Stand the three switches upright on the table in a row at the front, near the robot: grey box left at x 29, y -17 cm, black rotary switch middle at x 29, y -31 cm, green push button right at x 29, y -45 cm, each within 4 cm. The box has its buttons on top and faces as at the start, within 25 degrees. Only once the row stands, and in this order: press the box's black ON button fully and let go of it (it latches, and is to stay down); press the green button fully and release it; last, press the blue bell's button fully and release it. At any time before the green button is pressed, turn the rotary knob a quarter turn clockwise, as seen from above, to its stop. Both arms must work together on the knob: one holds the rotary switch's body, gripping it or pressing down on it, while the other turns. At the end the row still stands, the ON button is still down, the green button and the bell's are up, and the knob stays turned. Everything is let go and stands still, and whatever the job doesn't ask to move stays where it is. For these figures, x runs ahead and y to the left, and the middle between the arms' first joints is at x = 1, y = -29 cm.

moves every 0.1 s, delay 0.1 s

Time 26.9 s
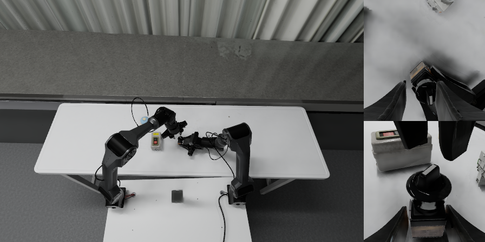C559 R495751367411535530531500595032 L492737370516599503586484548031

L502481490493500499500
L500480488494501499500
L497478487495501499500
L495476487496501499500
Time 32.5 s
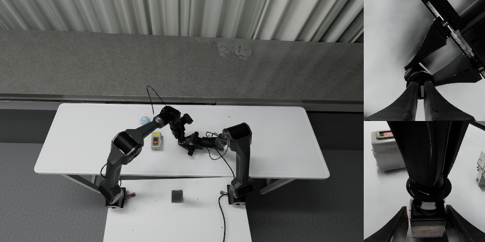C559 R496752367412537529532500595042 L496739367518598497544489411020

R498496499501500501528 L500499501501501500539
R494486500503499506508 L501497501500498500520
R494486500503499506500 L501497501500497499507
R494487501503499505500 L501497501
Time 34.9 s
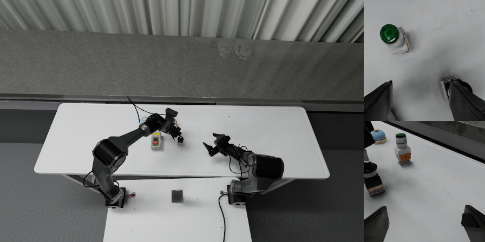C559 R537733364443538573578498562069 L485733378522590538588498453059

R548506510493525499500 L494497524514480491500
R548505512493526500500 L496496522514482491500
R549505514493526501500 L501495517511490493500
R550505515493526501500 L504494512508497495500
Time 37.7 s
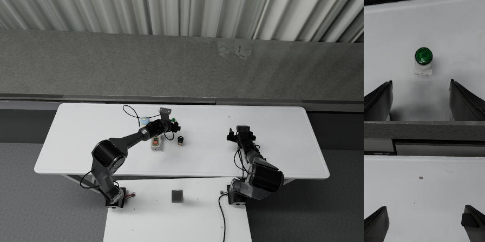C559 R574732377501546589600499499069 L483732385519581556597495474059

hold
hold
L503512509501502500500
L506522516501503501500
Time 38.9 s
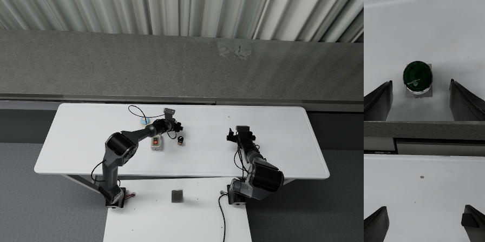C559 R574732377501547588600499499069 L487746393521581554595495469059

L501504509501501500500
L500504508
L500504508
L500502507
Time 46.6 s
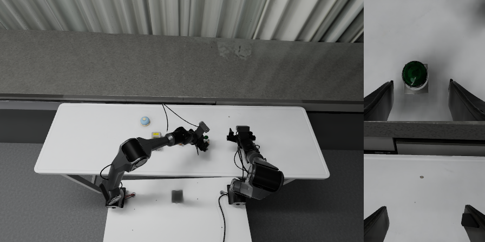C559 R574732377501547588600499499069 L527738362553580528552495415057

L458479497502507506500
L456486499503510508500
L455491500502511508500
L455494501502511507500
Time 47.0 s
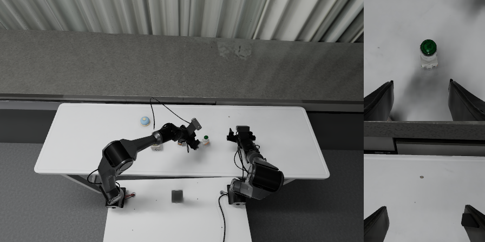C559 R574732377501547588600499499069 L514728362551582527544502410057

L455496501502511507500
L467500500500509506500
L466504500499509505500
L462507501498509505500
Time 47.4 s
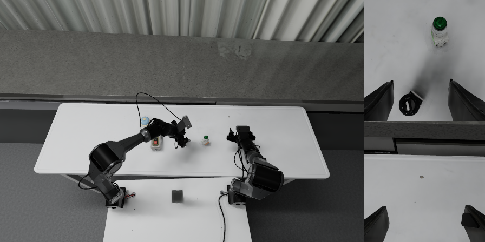C559 R574732377501547588600499499069 L502724364550583525533508406057

L456508502498510506500
L467509500498508505500
L468512498496508504500
L464516497495509504500
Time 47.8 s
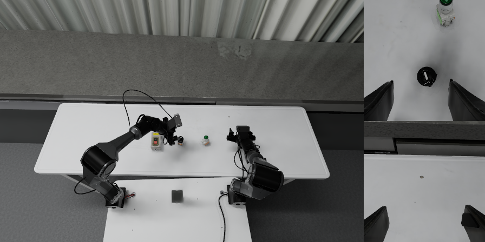C559 R574732377501547588600499499069 L490722366548585523523513404057

L458518496494511504500
L457521495493511502500
L459524494491511501500
L462524493490510499500
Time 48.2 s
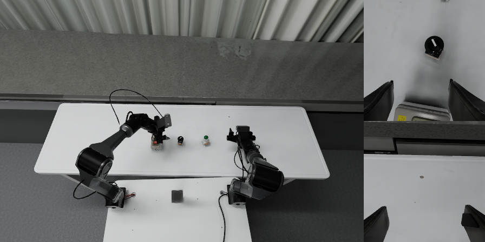C559 R574732377501547588600499499069 L476725367547586517512513402057

L475521491490508499500
L481521490489506497500
L484523490489505496500
L484524490488504495500
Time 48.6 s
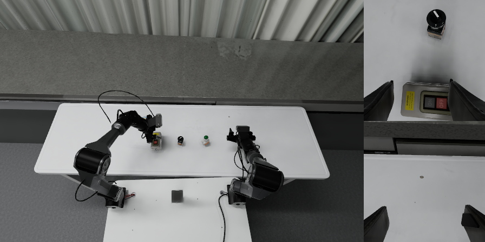C559 R574732377501547588600499499069 L466727369549586515505514401057

L487523488488503495500
L491520487488503495500
L494519487488503495500
L496518486488502495500
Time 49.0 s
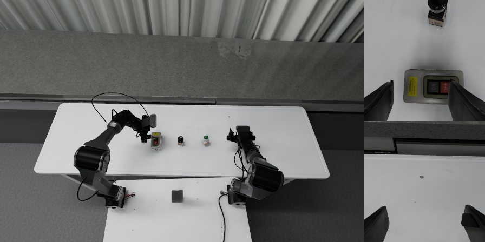C559 R574732377501547588600499499069 L461729370550586512503513401057

L497517486487502495500
L497517485487502495500
L498516485487502495500
L501515486488502495500
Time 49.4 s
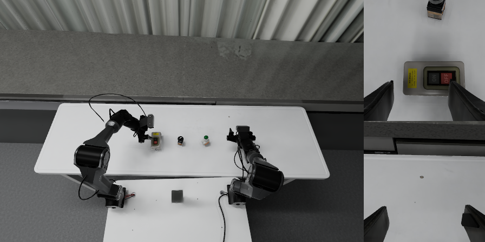C559 R574732377501547588600499499069 L458731370550586510501511401057

L504513485488501495500
L506512485489501495500
L506511485489501494500
L506511485489501495500
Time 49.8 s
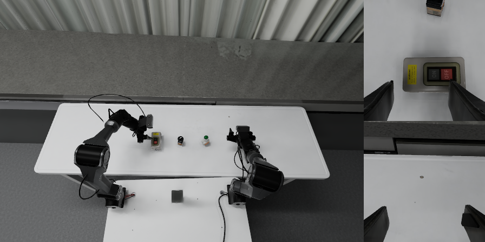C559 R574732377501547588600499499069 L457731371550586510501511401057

L506512485488501495500
L505510486490501496500
L503506490494500497500
L502502495497500498500
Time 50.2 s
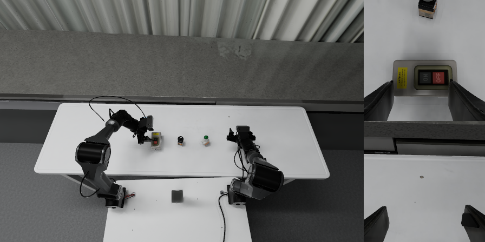C559 R574732377501547588600499499069 L458734367554584503501503400057

L501501498
hold
hold
hold
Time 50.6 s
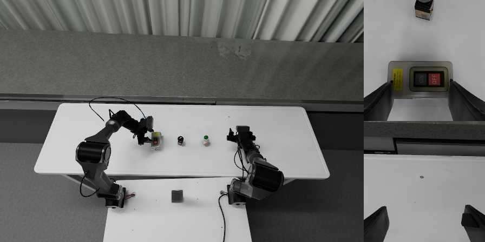C559 R574732377501547588600499499069 L459734367555584502501501400057

hold
L505506500500500500460
L510512500500500500460
L510512501500500500460
L509512502501500501477
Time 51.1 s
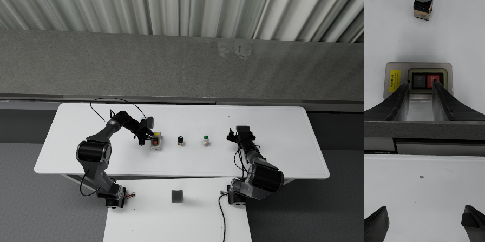C559 R574732377501547588600499499069 L460736366555583500501500400006

L507511503502500501494
L506509502
L504509502
L502509502
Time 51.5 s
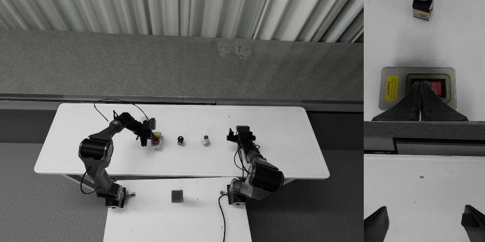C559 R574732377501547588600499499069 L462739367555584501501500400000

L501507502
L501506502
L501507502
L501508501
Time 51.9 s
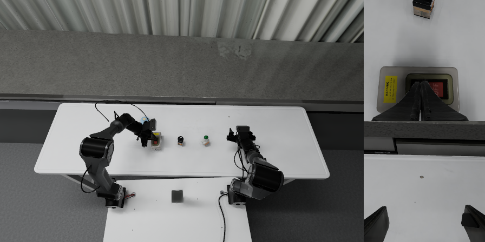C559 R574732377501547588600499499069 L462741367555583501501500400000

L501509501
L501506501
L501504501
L501504501
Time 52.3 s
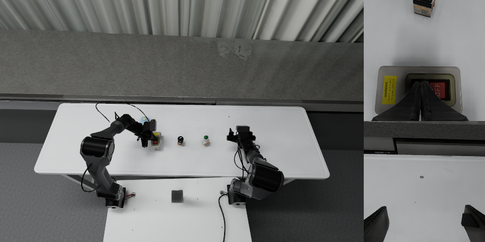C559 R574732377501547588600499499069 L462742367556583501501501400000

L500504500
L500503500
L500503500
L500503500
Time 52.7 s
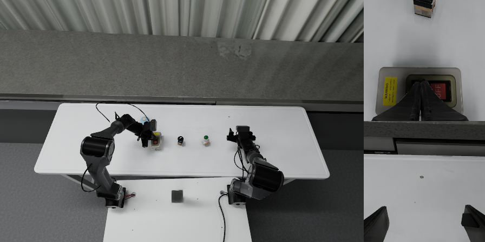C559 R574732377501547588600499499069 L462742367555583502501501400000

L499503500
L499503500
L499503500
L499503500
L499503500
L499503500
L499501500
L499498500
L499497500
L500495500
L499492500
L499489500
L499480500
L500471500
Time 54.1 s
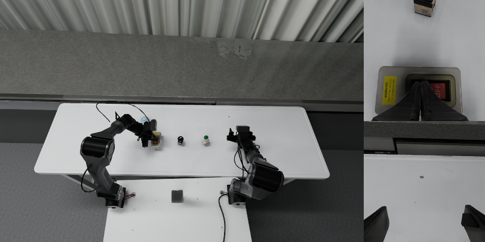C559 R574732377501547588600499499069 L462742367554584502502501400000

L515468498500497500500
L529471497500494500500
L536474497500492500500
L539476500500490500500
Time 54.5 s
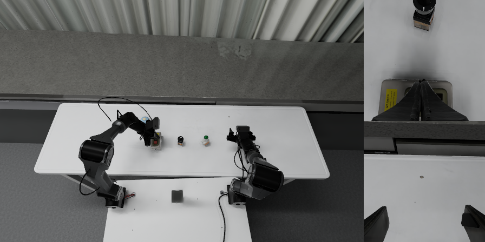C559 R574732377501547588600499499069 L469735365553585502505498400000

L539476504502488501500
L534477506503489501500
L535477507503488501500
L537477508503488501500
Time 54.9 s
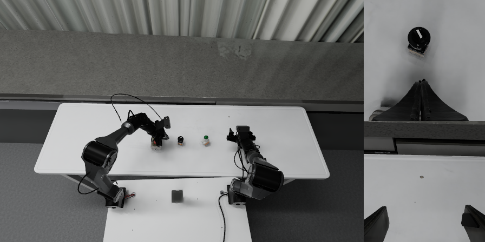C559 R574732377501547588600499499070 L482732363551586504515496401000

L530479510504489501500
L532482510504489501500
L536485510504488501500
L532485512505489500500
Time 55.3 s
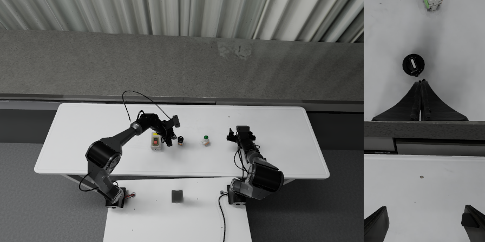C559 R574732377501547588600499499070 L492729362546588507524495403000

L535485511505489498500
L539484510506488497500
L538483511507488497500
L541483511507488496500
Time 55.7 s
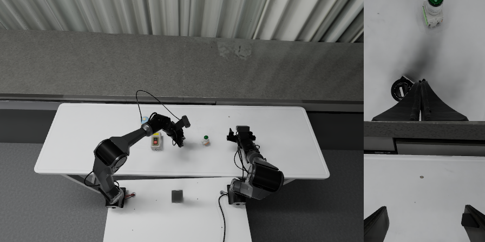C559 R574732377501547588600499499070 L504730361543590511534495406000

L542484512508489496500
L541483512508489496500
L529481513508492495500
L525480514508493495500
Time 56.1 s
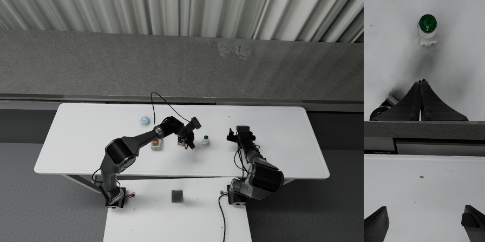C559 R574732377501547588600499499070 L515732360539591515543496410000

L524479514508494495500
L524478514508494495500
L522478512508495495500
L519478512508496495500
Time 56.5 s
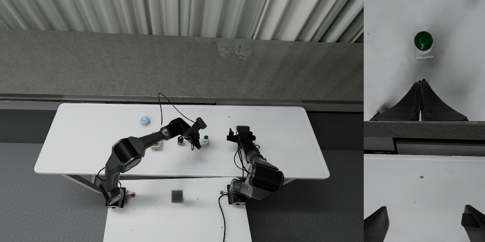C559 R574732377501547588600499499070 L520733360538591517549497413000

L516477512508497495500
L515476512508497495500
L515475513508497495500
L515474513508497495500
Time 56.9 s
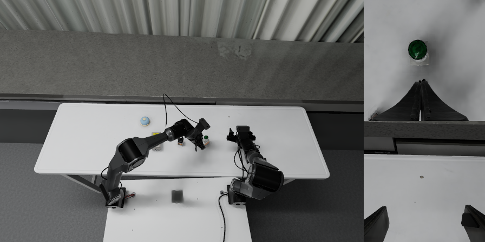C559 R574732377501547588600499499070 L523734360536591519551497414000

L514474513508498494500
L511474512508498494500
L508473513508499494500
L507473513508499494500
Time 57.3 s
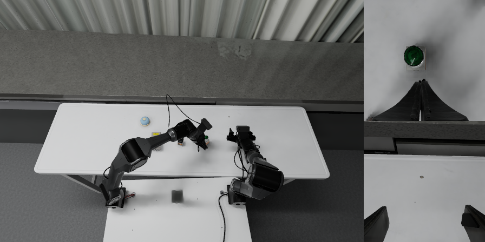C559 R574732377501547588600499499070 L525734360535592519553497415000

L507472513509500494500
L507473513509500494500
L506475511508500495500
L506479508506500495500
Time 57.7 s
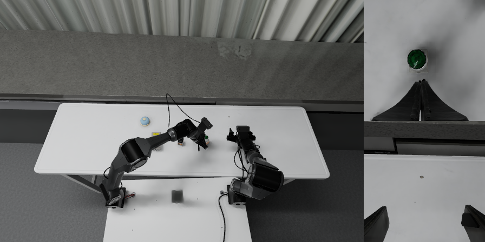C559 R574732377501547588600499499070 L526731362536590523553500415000

L505486505503500496500
L503493503
L501498501
hold
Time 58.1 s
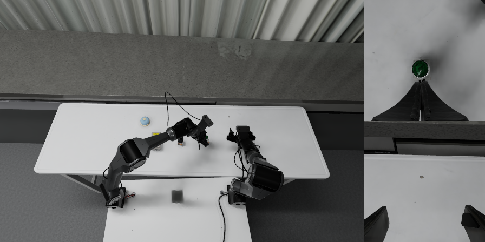C559 R574732377501547588600499499070 L527728363539589525553501415000

hold
hold
hold
L506506504
L512510508
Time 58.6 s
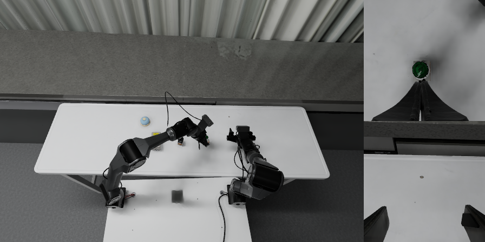C559 R574732377501547588600499499070 L527727363540588526553501415000

L514512509
L511517507
L509517505
L507514504
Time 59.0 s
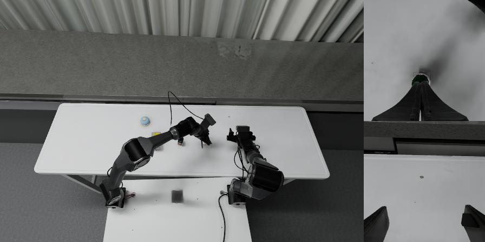C559 R574732377501547588600499499070 L531731366540588526553501415000

L504512502
L502512501
L502509500
L501511500
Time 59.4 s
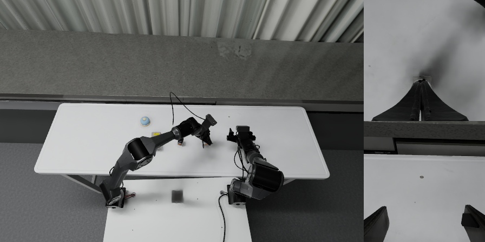C559 R574732377501547588600499499070 L533732367540588526553501415000

L499513499
L499513499
L498514498
L498512498
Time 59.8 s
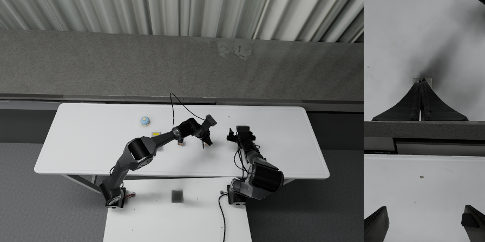C559 R574732377501547588600499499070 L533734367541588526553501415000

L499510498
L499508498
L499507498
L499507499
L499507499
L499506499
L499506499
L499505499
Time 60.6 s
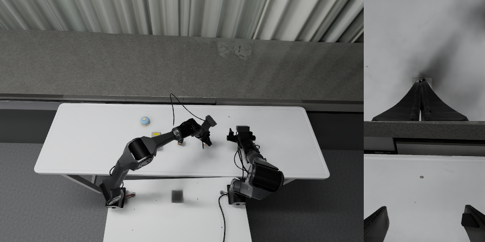C559 R574732377501547588600499499070 L533735367540588526553501415000

L499504499
L499503499
L499502499
L499502499
L499502499
L499502499
L499502500
L499502500
L499502499
L499502499
L499502500
hold
L499500499
L500498499
L500496500
L499494500
L499491500
L499488499
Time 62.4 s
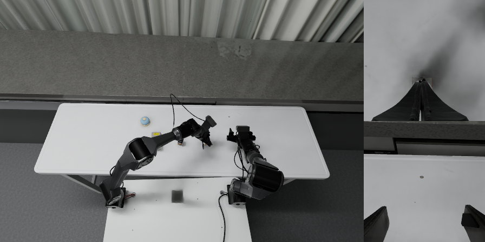C559 R574732377501547588600499499070 L533736367540588526553501415000

L499481499
L500475500
L501466500
L501459500
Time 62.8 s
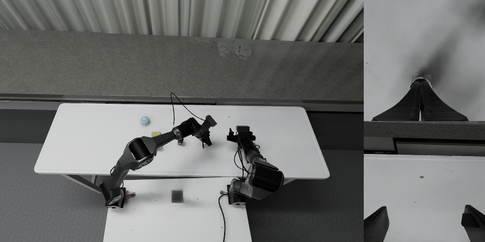C559 R574732377501547588600499499070 L532734366538590524552501415000

L488466506502496498500
L474475511502492498500
L463483516501489498500
L469486518502490497500
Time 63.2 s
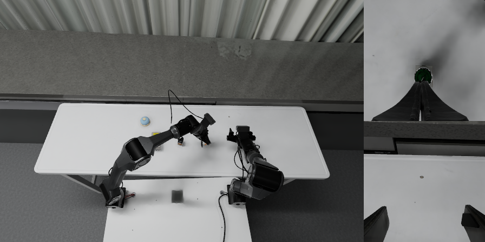C559 R574732377501547588600499499070 L525730366535591523557500418000

L469487520502490497500
L467488520503490497500
L462489521503489497500
L471489519503491497500
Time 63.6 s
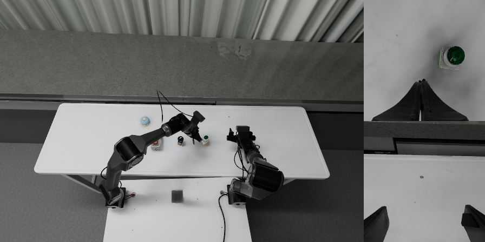C559 R574732377501547588600499499070 L513731370532591526564499424000

L470490519503491498500
L467491519502490498500
L461493521502488498500
L470492519502490498500
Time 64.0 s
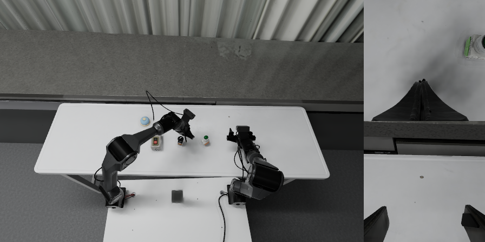C559 R574732377501547588600499499070 L502731374528592528571500430000

L470492518502490498500
L467493518502490498500
L461495520502489499500
L470495517502491499500
